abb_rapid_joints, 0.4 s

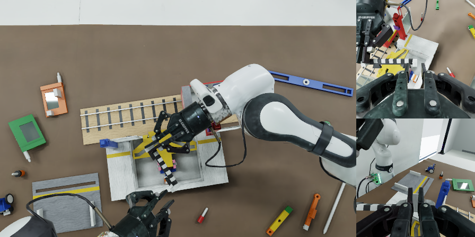R joints 146 -81 -92 -98 1 122 -93, 476 77 230, -54 83 -16, 83 55 9, 10. L joints -80 -38 32 -153 38 158 -16, 350 37 251, 42 -51 -75, -83 -56 -8, 25. Camera 454 15 873, 15 -1 -99, 0 -100 1
T_ROB_R: MoveAbsJ [146.4,-81.4,-92.4,-98.4,0.7,122.3,-93.2], vmax, fine, tool0;
T_ROB_R: g_MoveTo 9.6;
T_ROB_L: MoveAbsJ [-80.2,-38.2,32.4,-152.9,37.8,158.1,-15.8], vmax, fine, tool0;
T_ROB_L: g_MoveTo 24.9;

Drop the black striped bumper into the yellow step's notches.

T_ROB_R: g_MoveTo 0.0;
T_ROB_L: MoveAbsJ [-80.1,-38.3,32.4,-153.2,37.9,157.8,-15.8], vmax, fine, tool0;
T_ROB_L: g_MoveTo 25.3;
